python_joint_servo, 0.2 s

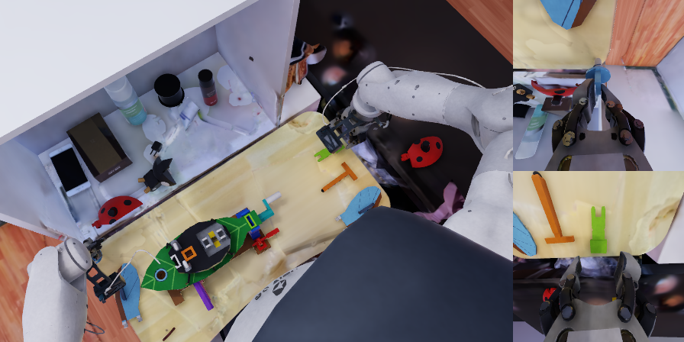R joints -30 -25 -12 -70 -73 -50 3, 361 -414 40, 0 23 -97, 100 -5 -1, 61. L joints 58 -54 -34 -66 -154 -21 50, 478 322 53, 26 1 -96, -5 100 0, 8. Camera 131 39 1150, 25 -17 -95, -57 -82 0
right.servo_j([-0.515, -0.435, -0.217, -1.222, -1.271, -0.869, 0.059])
right.gripper.move(0.061)
left.servo_j([1.004, -0.943, -0.601, -1.150, -2.686, -0.363, 0.868])
left.gripper.move(0.008)

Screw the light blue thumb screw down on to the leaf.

right.gripper.move(0.062)
left.servo_j([1.023, -0.853, -0.610, -1.271, -2.696, -0.359, 0.902])
left.gripper.move(0.000)
